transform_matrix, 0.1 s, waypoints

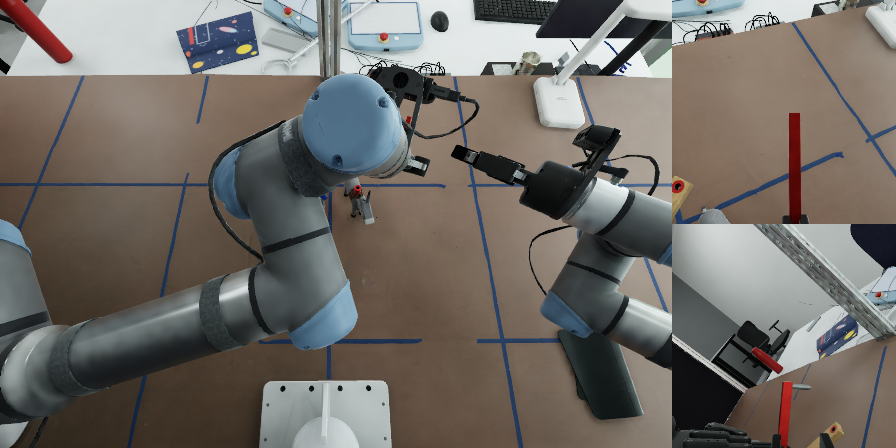R 508 -237 283, 59 79 -19, 43 -50 -76, 30. L 517 -128 247, 43 -33 -84, -44 -89 12, 8. Camera 227 -15 696, 35 -1 -94, -1 -100 1
right matrix: 0.687 0.426 0.589 0.508 -0.366 -0.497 0.787 -0.237 0.628 -0.756 -0.185 0.283; gripper: 0.030
left matrix: 0.790 -0.437 0.430 0.517 -0.316 -0.891 -0.325 -0.128 0.526 0.121 -0.842 0.247; gripper: 0.008

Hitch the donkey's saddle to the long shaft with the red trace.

right matrix: 0.844 0.203 0.497 0.462 -0.207 -0.731 0.650 -0.307 0.495 -0.651 -0.575 0.266
left matrix: 0.970 -0.066 0.233 0.529 -0.031 -0.988 -0.152 -0.101 0.240 0.141 -0.960 0.206; gripper: 0.000
